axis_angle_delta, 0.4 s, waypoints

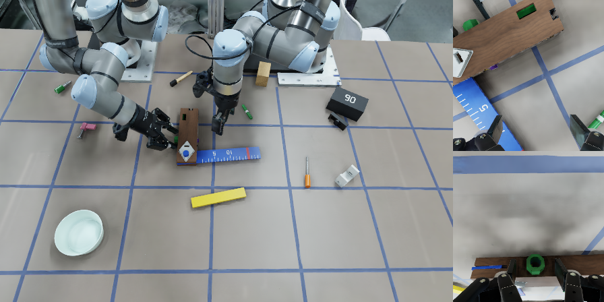R 389 -130 23, 0 67 -74, -100 0 0, 55. L 357 35 68, 1 1 -100, -91 42 0, 87. Camera 891 -2 803, -51 5 -86, 1 100 5

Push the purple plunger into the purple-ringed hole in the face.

right position: 0.0 0.0 0.0; rotation: -0.09 0.22 -0.97 0.1; gripper: 5.6
left position: -6.8 8.6 -2.8; rotation: 0.00 0.01 -1.00 36.2; gripper: 8.7
